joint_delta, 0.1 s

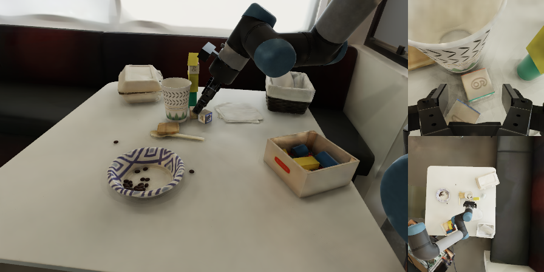R joints -220 -61 118 -162 -64 -58, 597 -186 44, 46 19 -87, 36 -93 -1, 56. Camera 226 386 355, 45 -72 -52, -84 -54 3

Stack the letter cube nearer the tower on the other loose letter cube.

R505509495492498504501
